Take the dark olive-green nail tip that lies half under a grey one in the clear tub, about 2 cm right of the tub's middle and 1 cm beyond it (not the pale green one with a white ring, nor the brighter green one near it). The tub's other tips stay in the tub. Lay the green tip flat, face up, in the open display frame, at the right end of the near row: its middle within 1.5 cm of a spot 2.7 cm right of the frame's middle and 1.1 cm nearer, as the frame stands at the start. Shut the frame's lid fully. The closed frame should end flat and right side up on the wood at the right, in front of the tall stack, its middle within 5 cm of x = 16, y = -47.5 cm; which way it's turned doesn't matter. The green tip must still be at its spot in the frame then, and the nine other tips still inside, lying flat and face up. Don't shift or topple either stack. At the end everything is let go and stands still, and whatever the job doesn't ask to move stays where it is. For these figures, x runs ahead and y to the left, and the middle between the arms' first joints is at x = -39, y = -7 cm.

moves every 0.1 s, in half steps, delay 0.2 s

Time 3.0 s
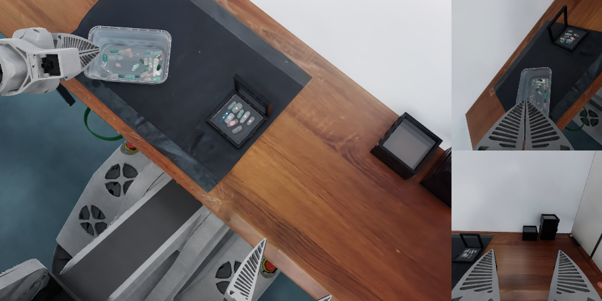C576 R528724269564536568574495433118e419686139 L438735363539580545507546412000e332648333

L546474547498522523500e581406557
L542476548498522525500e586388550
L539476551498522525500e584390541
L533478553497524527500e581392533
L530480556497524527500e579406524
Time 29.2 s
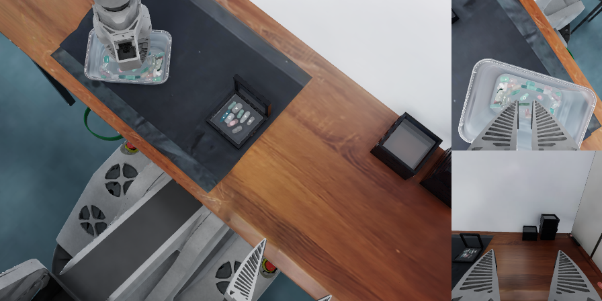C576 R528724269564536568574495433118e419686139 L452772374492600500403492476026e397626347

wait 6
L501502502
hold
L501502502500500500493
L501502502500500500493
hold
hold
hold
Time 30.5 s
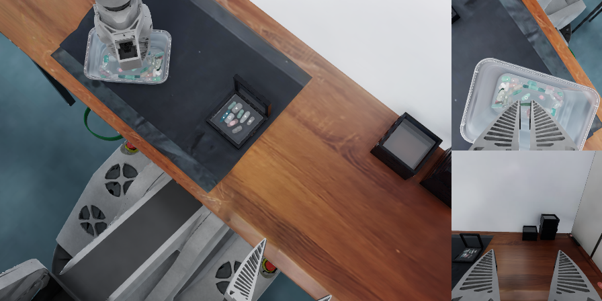C576 R528724269564536568574495433118e419686139 L452772375493600500403493476018e397626347

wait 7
L499494498
L499486498
L499478498
L500472500
L500482500
L500492500
hold
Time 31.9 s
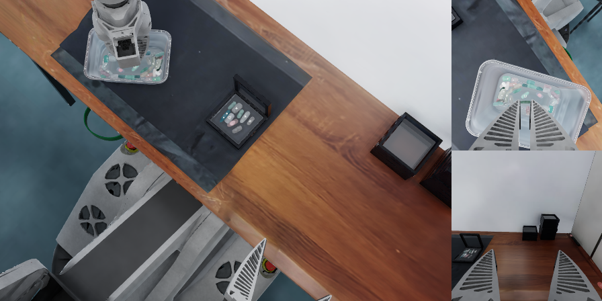C576 R528724269564536568574495433118e419686139 L452768374492600500403493477018e396624347

hold
L499502498499500498509
L497506500499502498509
L499508498499502498506
L499510498
L498510501
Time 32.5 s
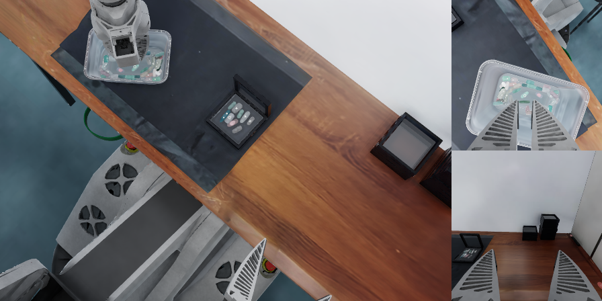C576 R528724269564536568574495433118e419686139 L452768374493600499403493477026e395624347

L497506503
L498502504
hold
hold
hold
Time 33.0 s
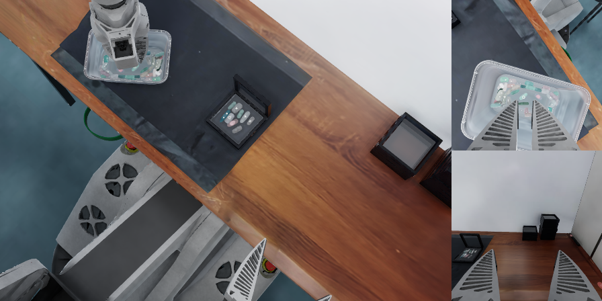C576 R528724269564536568574495433118e419686139 L451770374493600499403493477027e395625348

L503504503
L505506503
L507508502
L507506502500498500500
L504506499
L504506499
L504504499
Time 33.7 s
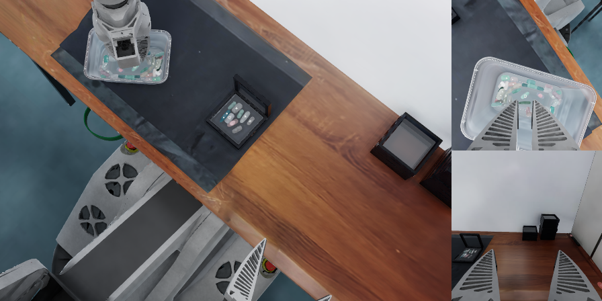C576 R528724269564536568574495433118e419686139 L452771375493600500403493477027e396626348

L502504499
hold
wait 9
L502502499500500500492
L502502499500500500492
hold
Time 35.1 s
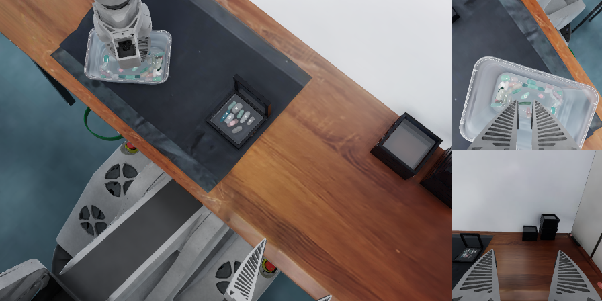C576 R528724269564536568574495433118e419686139 L452772375493600500403493477025e397626348

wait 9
L500494497
L500486497
L499476498
L500472500
L500482500
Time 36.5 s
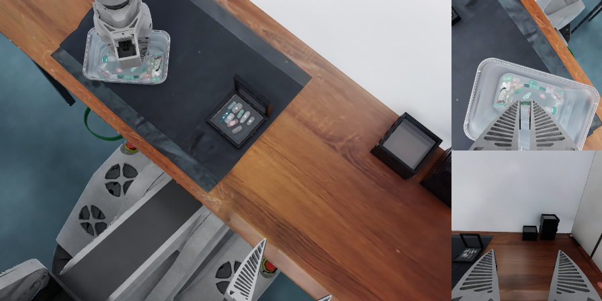C576 R528724269564536568574495433118e419686139 L452770375493600500403493477018e397626347

L500492500
hold
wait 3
L500486500
L500472500
L504452499500498500500
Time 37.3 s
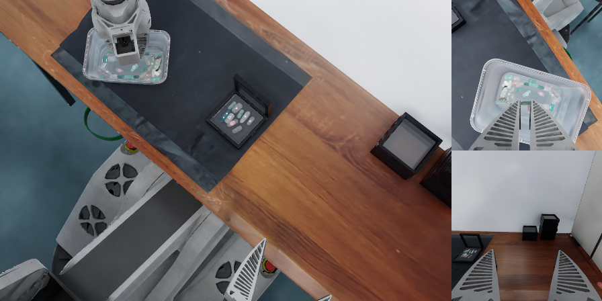C576 R528724269564536568574495433118e419686139 L452767375493600500403493477018e395623347

L507440499500496500500
L517454496502494499500
L525474492500492497500
L525486486502492499500
L525488486502492499500
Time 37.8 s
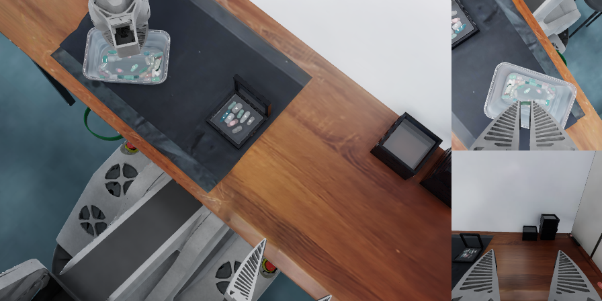C576 R528724269564536568574495433118e419686139 L453757374493600499404493473018e393618346

L527488485502492499500
L519492491
L519496491502496499500
L525500486502494499500
L531502484502492499500
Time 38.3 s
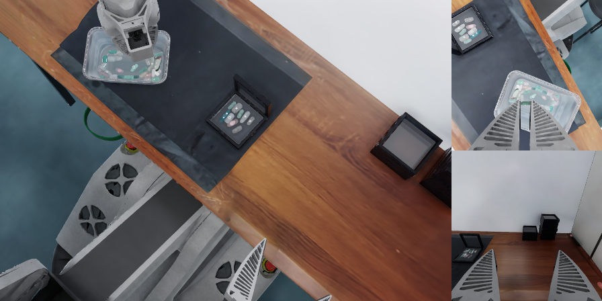C576 R528724269564536568574495433118e419686139 L458755371494600499406494467018e395616345

L528504484500492500500
L527504485500492500500
L521504490502494499500
L522504489502494499500
L527502485500494500500e523498490
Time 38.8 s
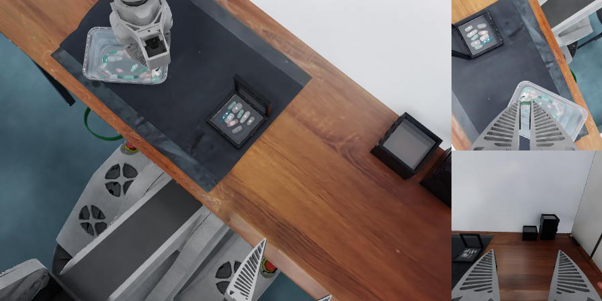C576 R528724269564536568574495433118e419686139 L464755367494600499408494460018e400617344

L528502484500492500500
L529502488502492499500
L528504486502492499500
L522504489502494499500
L523504490502494499500
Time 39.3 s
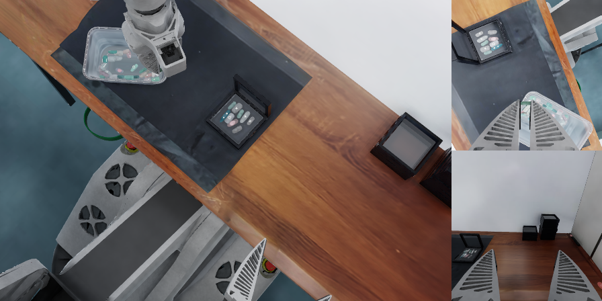C576 R528724269564536568574495433118e419686139 L469755364495600499411495454018e405617342

L526502488502492499500
L529502485502492499500
L529504485502492499500
L528504486502492499500
L521504490
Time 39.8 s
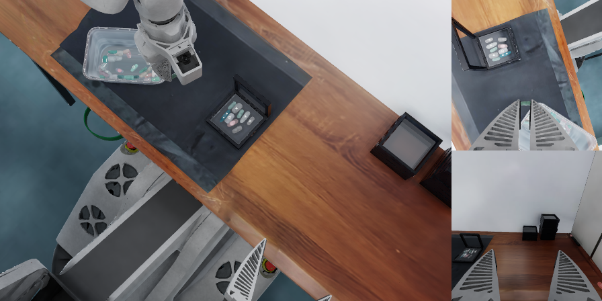C576 R528724269564536568574495433118e419686139 L475756360495600499415496448018e409618340

L522502489502494499500
L528502486500492497500
L529504485502492499500
L527504485502492499500
L528504484500492500500
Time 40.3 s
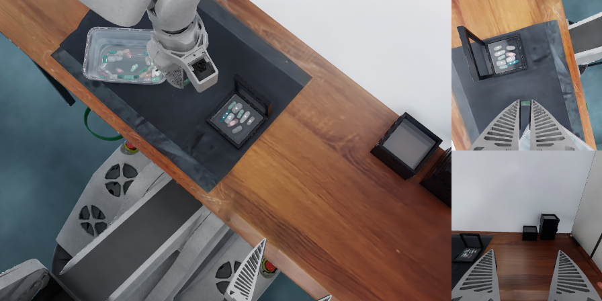C576 R528724269564536568574495433118e419686139 L480756357496600500418497443018e413619339

L521504490500494500500
L521506487502494499500
L524506485502492499500
L527506482502492499500
L527506482502492499500
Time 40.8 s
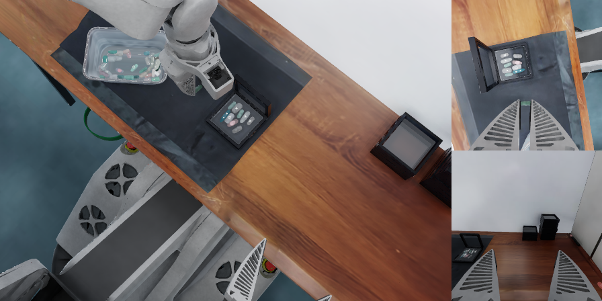C576 R528724269564536568574495433118e419686139 L485757354497600500421497438018e417621337

L527508482500492500500
L521506487500494500500
L518506484502494499500
L521508482502492499500
L523510480500492500500
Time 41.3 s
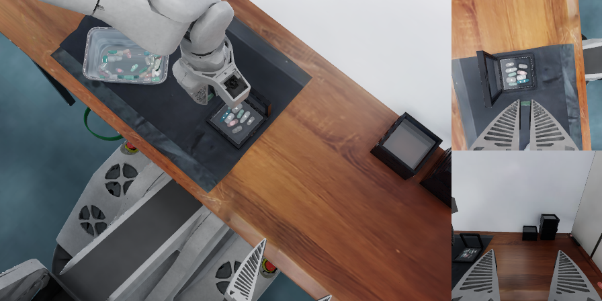C576 R528724269564536568574495433118e419686139 L491758350497600500426498433018e422623333

L526510481500492500500
L526510481500492497500
L519508486500494497500e510516496
L517508486502496499500
L521508484503496500500
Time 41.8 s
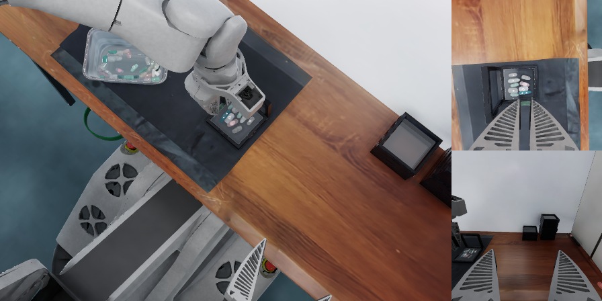C576 R528724269564536568574495433118e419686139 L496759345498600500431499428018e427626331

L526510481502496499500
L526510481500494500500
L521508482
L518506481500496500500
L517508483
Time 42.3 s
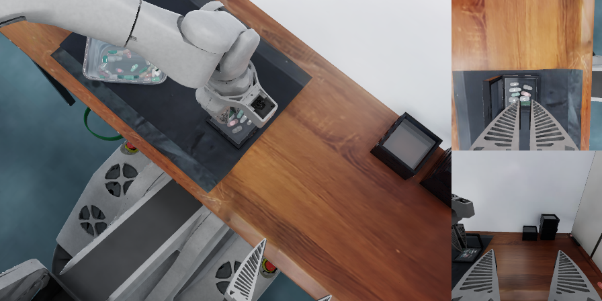C576 R528724269564536568574495433118e419686139 L500761341499600501434500425018e430629328

L515510487
L515510487
L515508490
L513506491
L511506491
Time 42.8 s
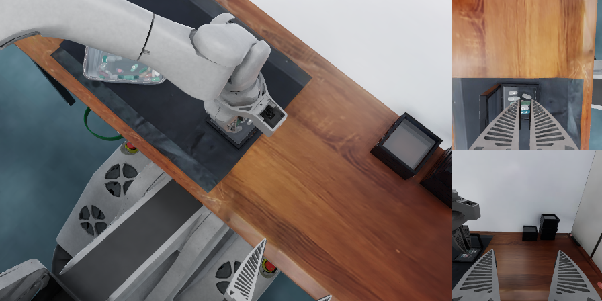C576 R528724269564536568574495433118e419686139 L503763338498600501436499424018e434631325

L512506492
L510504494
L510504494
L509504495
L509506498
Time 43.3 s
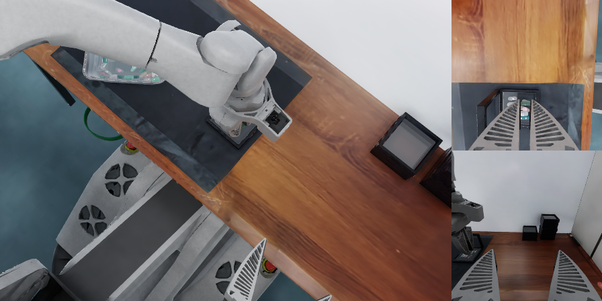C576 R528724269564536568574495433118e419686139 L505764336498600500436499423018e436633323

L507508499
L504510499
L504510499
L506510500
L508510501
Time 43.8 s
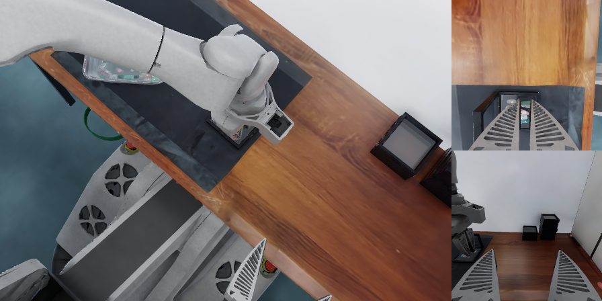C576 R528724269564536568574495433118e419686139 L506766335498600500436499423018e437634322

L508512501
L507508502
L504504502
L505502503
L504500502
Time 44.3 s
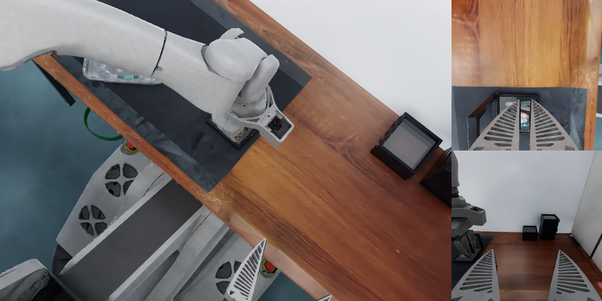C576 R528724269564536568574495433118e419686139 L506768335498600500436499423018e437636321

L504500502
L504500502
L504500502
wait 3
L503504500
L504506502
L503508500
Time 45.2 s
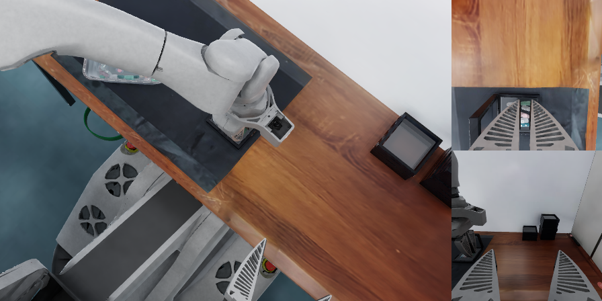C576 R528724269564536568574495433118e419686139 L507768335499600501436500424018e437636321

L499506498
L497504497500500500509
L499502498500500500509
L499502498500500500506
L499500498
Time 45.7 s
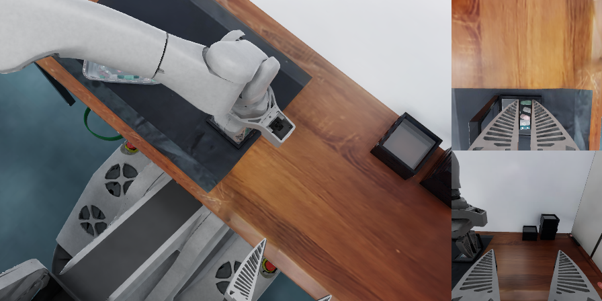C576 R528724269564536568574495433118e419686139 L507769335499600501435500424023e438637321

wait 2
L497490500
L497480500
L500484500
L500492500
hold
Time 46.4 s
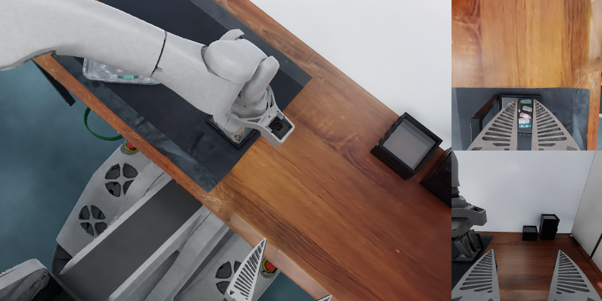C576 R528724269564536568574495433118e419686139 L507768335499600501435500424026e437636321

hold
R499502508497492500500 L497486497
R499506514494482500500 L495476494
R499506520494478500500 L496470495
R497508515496484501500 L496474498
R499508517497488500500 L497472500
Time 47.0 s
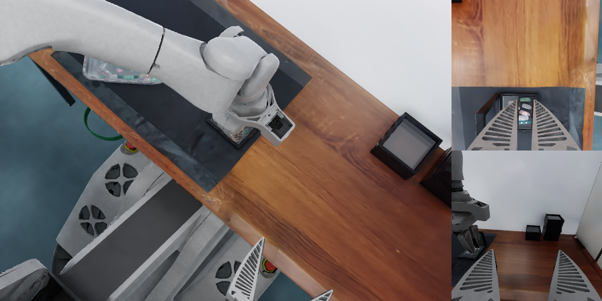C576 R527724271559537572579494439118e423688138 L507764334499600501435500424026e436633322

R499508517497488500500 L497470497
R500508518497488500500e547516491 L496468495
R500506518494488500500e550516491 L496470495
R500508518494486500500 L495470497
R499506520497486500500 L495468497
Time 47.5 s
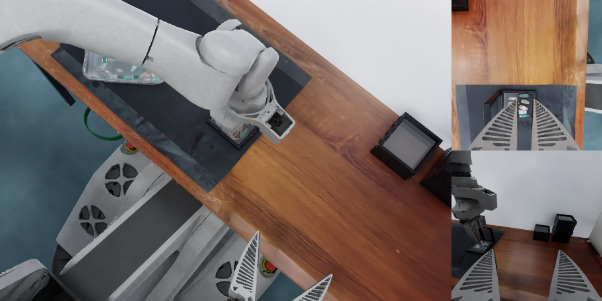C576 R526726275550540577585492449118e432692137 L506757334499600501435500424026e435628323

R502506514499492498500 L496476498
R502506514497492500500 L494478500
R500508516497490500500 L489476499
R502506517497490500500e546508498 L486472502
R500506518497490500500e547506496 L484472503
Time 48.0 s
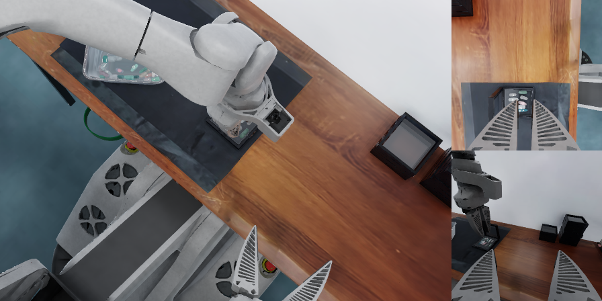C576 R525728279543542580590491457118e441696137 L505751333499600501435500424026e433624324

R501508520496490498500 L487470503
R501508520496490498500 L487470503
R501506520497490500500 L486470502
R502504514497492500500 L489478502
R503504513497492500500 L482486507
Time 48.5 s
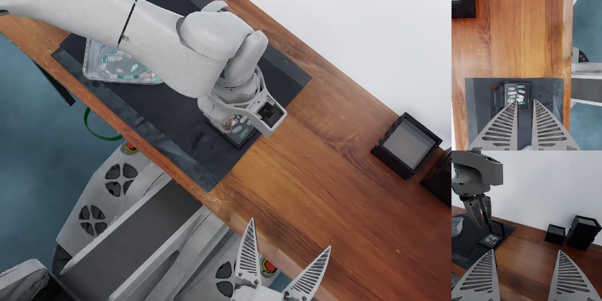C576 R524730283536544583593490465118e451698137 L501745333499600501435500424026e429619326

R502506517497492500500 L475490508
R503506519497490500500 L472492514e479478510
R500506518497490500500 L472492514e480478507
R500508518497490500500 L478488514
R500506518497490500500 L476490512
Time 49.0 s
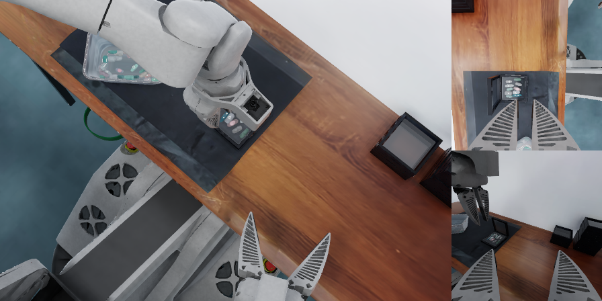C576 R524732287529546584596489473118e459700139 L495742335498600501436500423026e424615328

R499508520497490500500 L475492511
R497508518497490500500 L478494511
R497508518497490500500 L476496512
R497508518498490501500 L474496512
R497508518498490501500 L474496512
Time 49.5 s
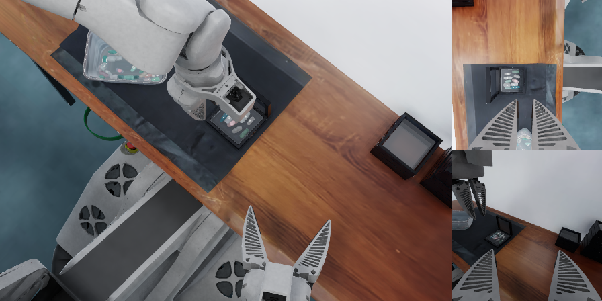C576 R523733291523548585597488481118e468701141 L489740338499600501435500424026e418612331

R499506520497490500500 L474496512
R499506520497490500500 L475496511e478484506
R499506520497490500500 L475494511e479482503
R499508520497490500500 L479492513
R500506518497492500500 L478494511
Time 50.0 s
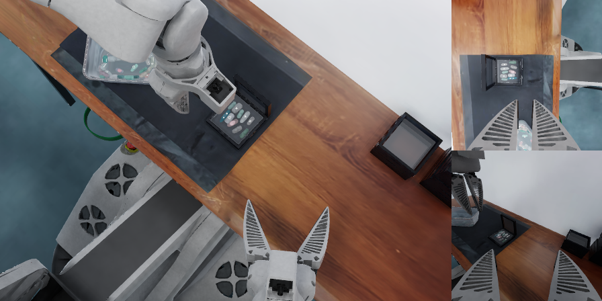C576 R522736295516550585599488489118e476701144 L482740341498600501436500423026e412609334

R500504518497492500500 L476496512
R497506518497490500500e539490511 L476494512
R499508517497490500500e539488511 L476494515
R500506518497490500500 L476494515
R499504520498490501500 L476496515
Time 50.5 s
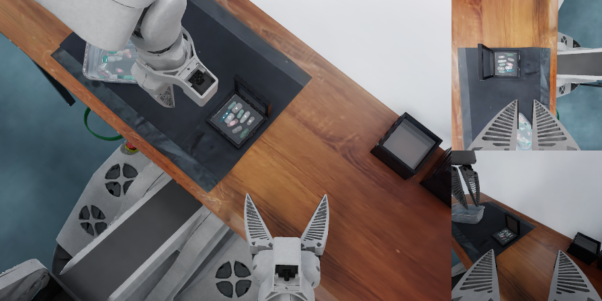C576 R522738299509552585599487497118e484700147 L475739343498600501436499423026e407607336

R500504521498490501500 L478496514
R501504520497490500500 L478494514
R501502520497490500500 L478494514
R500502518499490498500 L476496512
R500502518499490498500 L476496512
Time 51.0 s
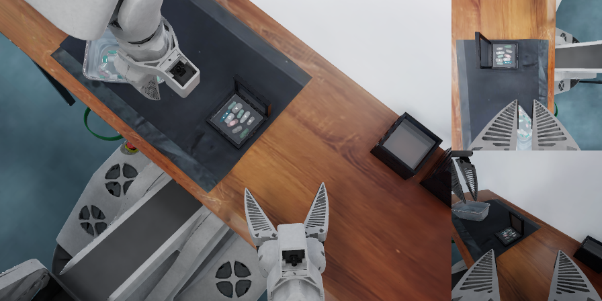C576 R521740303502554584599488505118e491699151 L470738346499600501436500423026e401605338

R503504519497490500500 L476494512
R506502519497490500500 L475494514
R504500520499492498500 L474494512
R503502521499492498500 L475494511
R501502520499490498500 L476494512
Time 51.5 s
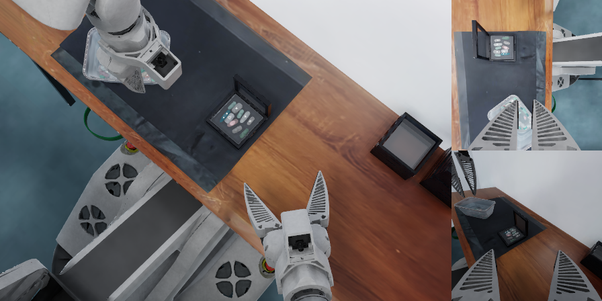C576 R520742307494556583598488515118e499697156 L462737349499600501436500423026e394604339

R506498519499490498500 L478496511
R506500519499490498500 L478496511
R507500520499492498500 L476494512
R508500522497492497500 L476494512
R508498522497490497500 L476494512
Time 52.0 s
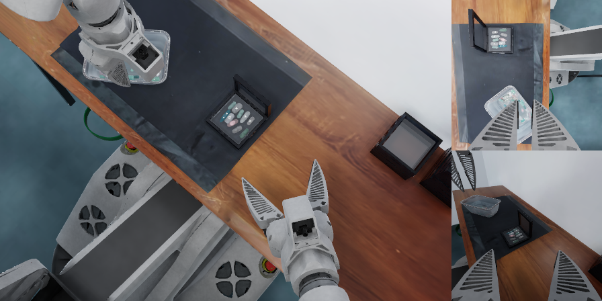C576 R518744311487558581597489523118e505695161 L455736352499600501436500423026e387603340

R510498521499490498500 L476494512
R510496521499492498500 L476494512
R508498522499492498500 L476494512
R507498520499492498500 L478494511
R508498522500492497500 L478494511
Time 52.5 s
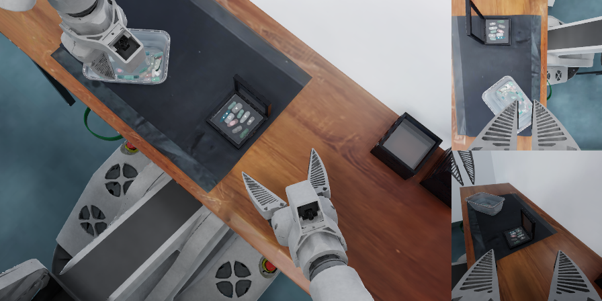C576 R518746315480560578594490531118e510695168 L449735355498600501436500423026e380602340

R506498522500490497500 L476494512
R506498522499490498500 L476494512
R507498523499492498500 L478494511e466508503
R505498524499492498500 L477494510e466508503
R504498523499490498500 L472496511
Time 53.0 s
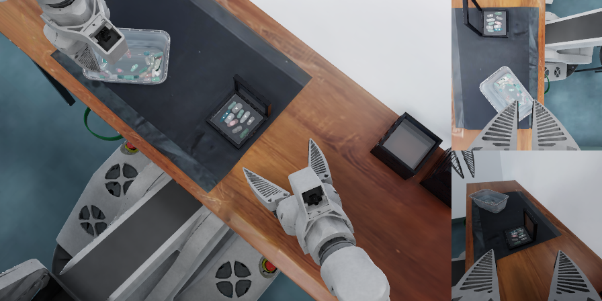C576 R518748318475562574591490539118e514696175 L442734358499600501436500424026e373602340

R506498522500490500500 L474494512
R506498522500492500500 L479494513
R503500524499492498500 L479494513
R501500526499490498500 L478494511
R501500528497488500500 L478494511
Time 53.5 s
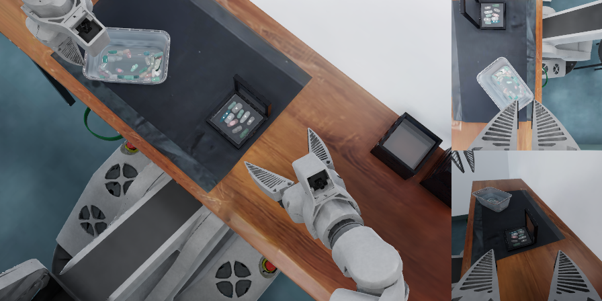C576 R517749322469563571588491546118e516698183 L436734361498600501436500423026e366603340

R502500527497488500500 L478494511
R502498530500488500500 L476492512
R501500528499488498500 L476492512
R500498521499492498500 L487494509
R497498524500490500500 L490494506
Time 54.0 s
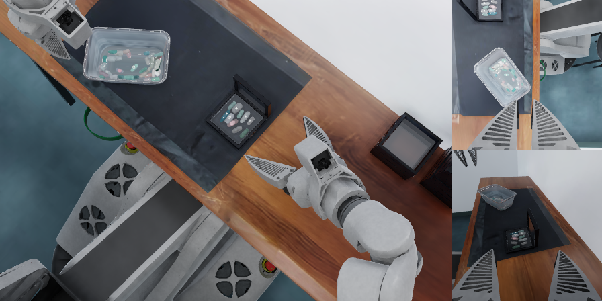C576 R516752326462566565583493556118e518698195 L428733364498600501436500423026e359604338

R491508523497486500500 L485496507
R491506529497484500500 L484496509
R491500532497484500500e513480555 L484496509
R491500532497486500500e515476551 L484494509
R492492531499488498500 L494496505
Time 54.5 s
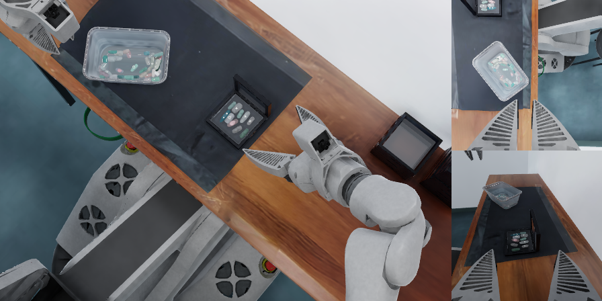C576 R514755330455568558576495565118e519698206 L424732366499600501436500423026e354604337

R484494527499488498500 L501496502
R479504521499486498500
R479504521497486500500
R479504521497492500500e508480528
R477502522e511482509
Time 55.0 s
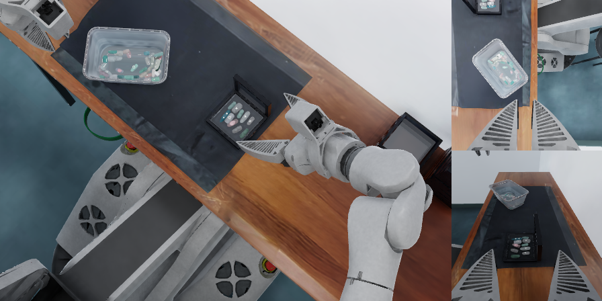C576 R510756335449569551568497573118e520694217 L422732367499600501436500423026e352605336

R494494518
R492494499496500493500
R481494484488500486500
R488494486491500487500e521474487
R493496485490500485500e522468492
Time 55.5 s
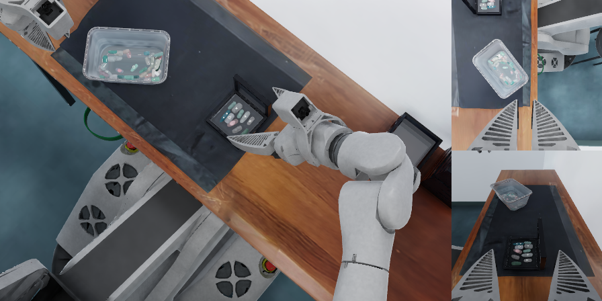C576 R505757337449572547566498575118e522691220 L422732367499600501435500424026e352605336

R494494481486500481500
R494490490490500485500
R491496489491500487500
R488504484486500483500
R487502485488500486500e512470514
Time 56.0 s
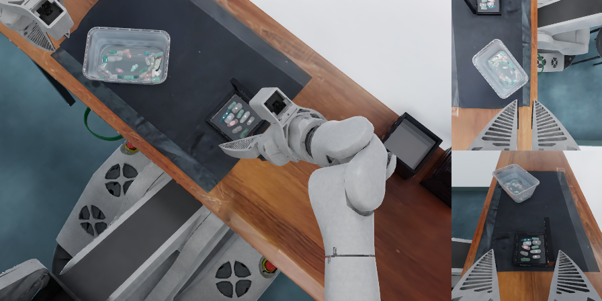C576 R502758333459582539566497575118e525686219 L422732367499600501435500424026e352605336

R487500488488500486500e511468519
R491500487487500482500
R489498491490498485500
R487504491490498485500
R487510485487500482500
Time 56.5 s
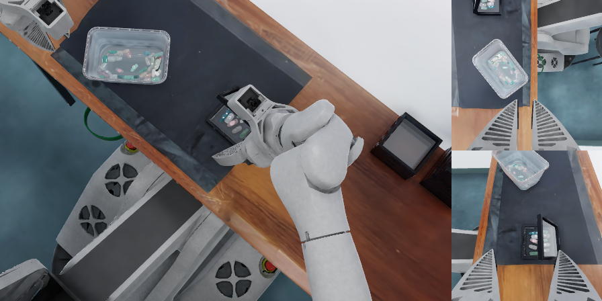C576 R499761328470591529566498575118e527680223 L422732367499600501435500424026e352605336

R485506489488500486500e499474533
R487508491488498486500e499470538
R492508491487500482500
R495504497492500488500
R499498511494500490500
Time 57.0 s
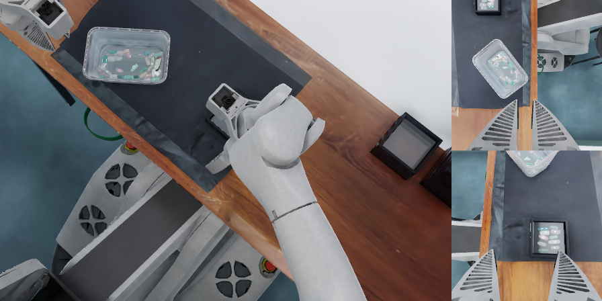C576 R496765323482597517565498576118e526676231 L422732367499600501435500424026e352605336

R504498520492500488500
R502494530492500488500e480462560
R503492534492500491500e479458558
R507486539495500491500
R502490533496498493500
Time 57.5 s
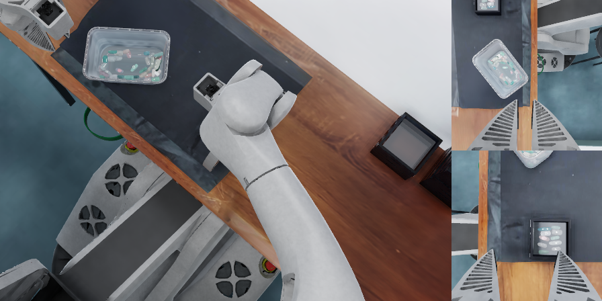C576 R496767325491599510565498576118e522672242 L422732367499600501435500424026e352605336

R500496524496498495500
R504496523496498495500
R506496522498500494500e482474531
R503496521498500494500e482472529
R503492521
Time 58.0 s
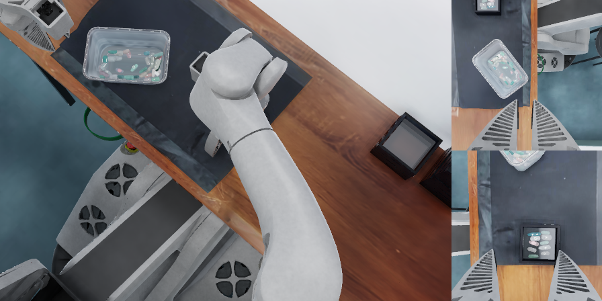C576 R497765331495600506565499576118e517667251 L422732367499600501435500424026e352605336

R502496517
R504502510499500498500
R504504510497500497500e486484517
R504502510e486482517
R504496517
